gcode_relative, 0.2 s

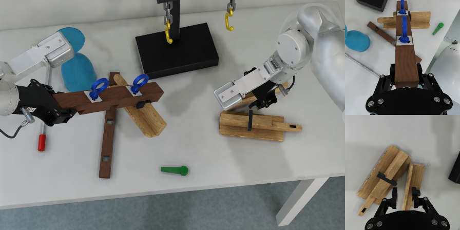R 604 -149 97, 11 23 -97, 85 48 22, 25. L 517 231 264, 33 -47 -82, -84 -55 -2, 34. Camera 93 53 1040, 45 -2 -89, -5 -100 0

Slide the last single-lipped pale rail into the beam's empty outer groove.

T1 G91 G1 X5.5 Y-0.4 Z-4.0 A-1.8 B-1.9 C3.8 S24.9
T2 G91 G1 X1.7 Y6.9 Z-1.6 A0.0 B-0.1 C0.6 S0.0
